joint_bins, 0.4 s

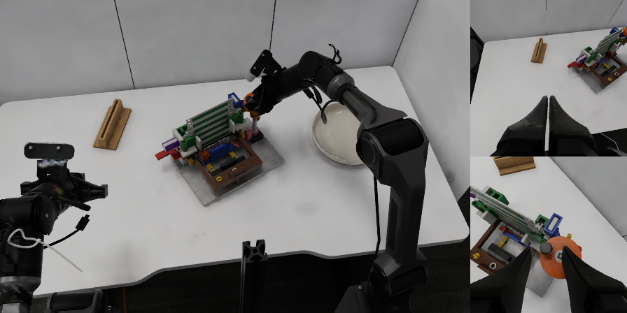R joints 19 112 -93 34 47 -59, 458 -83 188, 34 54 -77, 84 -54 -1, 39. L joints -2 37 -48 -5 58 7, 198 284 295, 71 -10 -70, -14 -99 0, 0. Camera -291 43 1039, 57 -6 -82, -10 -99 0

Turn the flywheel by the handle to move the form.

130 132 127 129 124 128 97 128 128 128 128 128 128 0
